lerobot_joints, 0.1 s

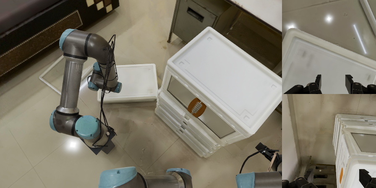R joints 44 -127 110 -96 -70 -41, 378 -371 837, 49 -1 -87, 1 100 0, 87. L joints 117 -35 127 -190 -84 50, 352 659 186, 8 15 -98, 38 91 17, 50. Camera -7 -60 1572, 31 27 -91, 66 -75 0
{"right_j1.pos": 44.2, "right_j2.pos": -126.6, "right_j3.pos": 110.3, "right_j4.pos": -95.8, "right_j5.pos": -69.8, "right_j6.pos": -40.9, "right_grip.pos": 99, "left_j1.pos": 116.6, "left_j2.pos": -35.0, "left_j3.pos": 126.7, "left_j4.pos": -189.8, "left_j5.pos": -84.5, "left_j6.pos": 49.9, "left_grip.pos": 57}

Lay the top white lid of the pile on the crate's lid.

{"right_j1.pos": 44.2, "right_j2.pos": -126.6, "right_j3.pos": 110.3, "right_j4.pos": -95.8, "right_j5.pos": -69.8, "right_j6.pos": -40.9, "right_grip.pos": 99, "left_j1.pos": 100.1, "left_j2.pos": -33.6, "left_j3.pos": 136.2, "left_j4.pos": -200.8, "left_j5.pos": -82.3, "left_j6.pos": 45.1, "left_grip.pos": 57}
